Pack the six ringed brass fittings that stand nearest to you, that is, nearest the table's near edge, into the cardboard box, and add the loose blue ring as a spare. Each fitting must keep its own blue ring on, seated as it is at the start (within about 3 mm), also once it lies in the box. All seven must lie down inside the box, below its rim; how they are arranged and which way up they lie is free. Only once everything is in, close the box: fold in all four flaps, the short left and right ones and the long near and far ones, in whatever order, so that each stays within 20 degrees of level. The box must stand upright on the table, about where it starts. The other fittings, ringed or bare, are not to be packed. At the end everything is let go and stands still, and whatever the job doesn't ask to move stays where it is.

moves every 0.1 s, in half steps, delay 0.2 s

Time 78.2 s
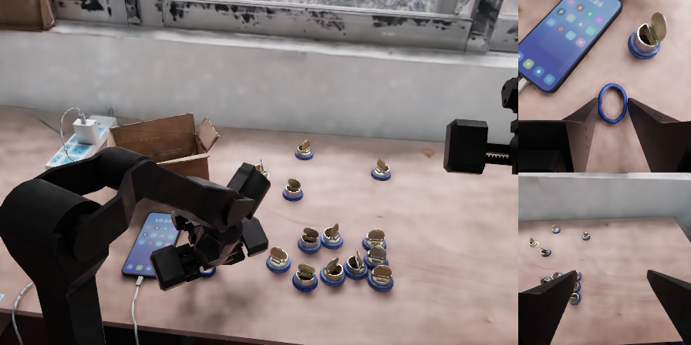C536 R580588376514565575598500481085 L474654390476587543588500548035

hold
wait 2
L497474508502504502500
L494448515504510501500
L489444526508520503500
L486456532511526505500
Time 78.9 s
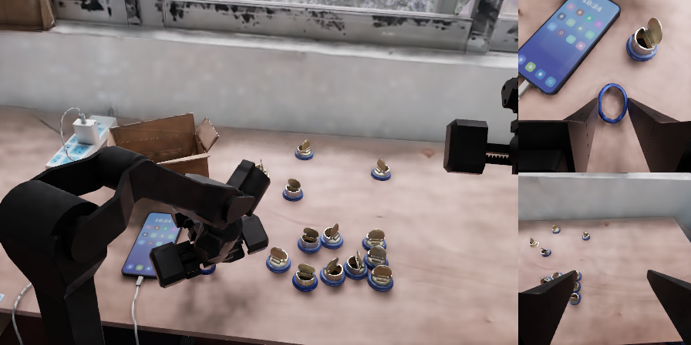C536 R580588376514565575598500481085 L473649392477586545589500545034

L484462536513530506500
L485460538513530506500
L489478522506518503500
L497494506502506502500
hold
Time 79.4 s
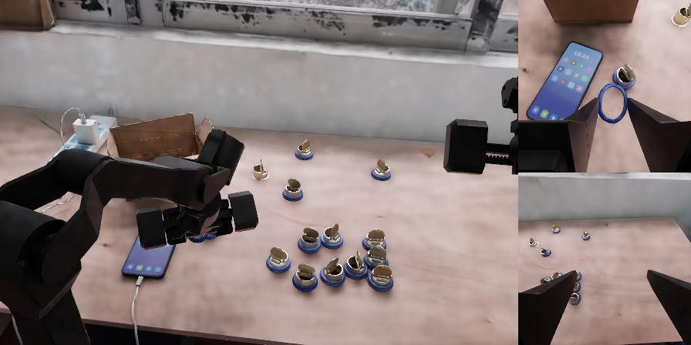C536 R580588376514565575598500481085 L470640400486581557597500524034

hold
hold
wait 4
L499498504
L500492514
L500484528500498500500
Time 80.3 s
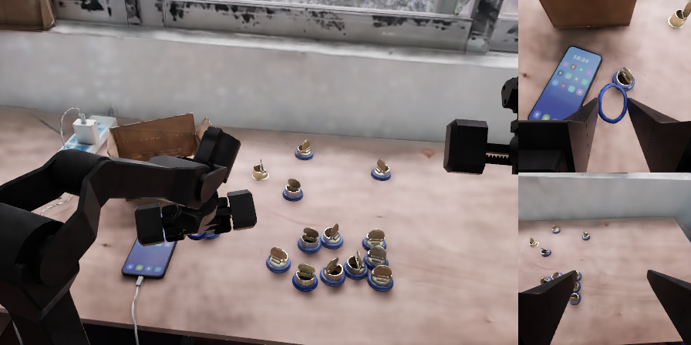C536 R580588376514565575598500481085 L470640400486581557597500524034

L499476542500496500500
L497470555500494500500
L494466565500494500500
L489464570500492500500
L486462576500492500500
